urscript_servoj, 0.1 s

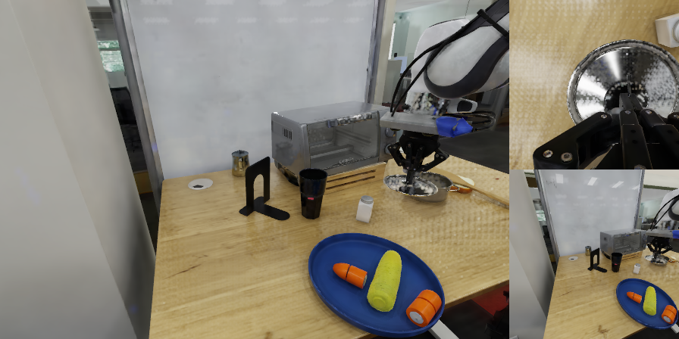R joints -16 -4 -2 -143 0 139 73, 439 -139 124, -1 1 -100, 100 -3 -1, 3. Camera 291 528 422, 68 -61 -41, -68 -73 -4
servoj([-0.2814, -0.0717, -0.0286, -2.4948, -0.0055, 2.4248, 1.2828])
rq_move(246)

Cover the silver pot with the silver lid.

servoj([-0.3171, -0.0118, -0.0691, -2.4423, -0.0139, 2.4486, 1.1866])
rq_move(255)
